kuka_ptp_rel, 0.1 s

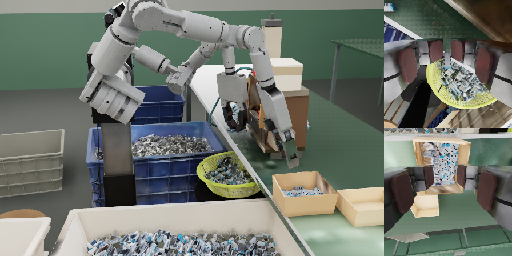R joints 57 64 -63 -83 -40 -56 22, 596 -518 175, 35 8 -93, 0 100 8, 53. L joints -151 -110 140 -74 -33 120 -98, 568 94 59, 14 1 -99, 53 -85 7, 17. Camera 84 -1769 769, 13 93 -34, 99 -14 0

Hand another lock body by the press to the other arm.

R: GRIP(50.6)
L: PTP_REL {A1 0.71, A2 0.64, A3 -0.67, A4 -2.27, A5 0.33, A6 -0.10, A7 4.85}
L: GRIP(16.9)
